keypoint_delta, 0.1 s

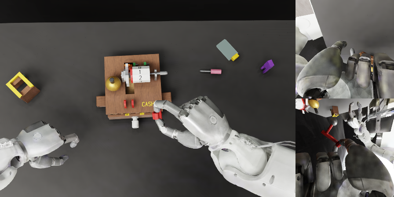R 22 778 141, -84 47 26, 6 55 -83, 13, tips -46 -81 192, -43 -102 191, -23 -75 100, -5 -78 94, 15 -85 83. L -223 954 71, 31 94 -13, 46 -3 89, 24, tips -41 81 195, -40 112 194, -17 77 102, 2 78 96, 21 80 84. Camera 1026, 0 97 23, 100 0 0

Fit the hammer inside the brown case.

R500500500501507489499492511t500500500 L527510509525490493529486481t500501500m500500500l500500500
